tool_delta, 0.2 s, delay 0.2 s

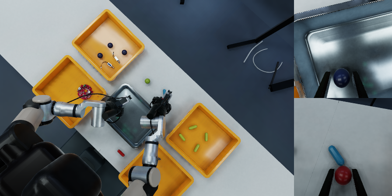R 104 1171 44, 28 83 48, 86 0 -51, 33. L -169 1166 13, 29 94 17, 51 0 -86, 42. Camera 1190, 0 100 5, 100 0 0

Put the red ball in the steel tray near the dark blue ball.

R502500491500500500492 L503500492500500500501
